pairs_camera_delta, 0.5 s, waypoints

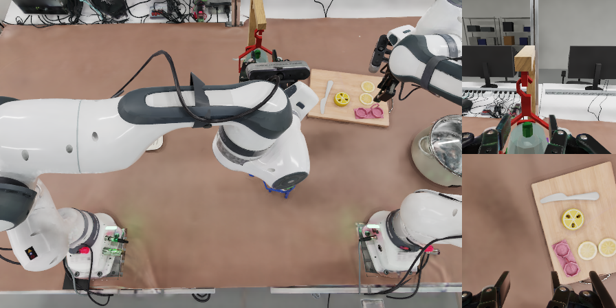R 490 -201 903, 0 36 93, 39 -86 32, 50. L 82 -244 685, -8 -85 52, 100 -8 2, 46. Camera 1045, -1 -36 -93

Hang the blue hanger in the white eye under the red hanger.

R: position x=+0 y=+0 z=+0 rotation rx=+0.1 ry=+0.1 rz=+0.0 grip=-1 | L: position x=-6 y=+54 z=-24 rotation rx=-8.8 ry=-1.4 rz=-7.1 grip=-11
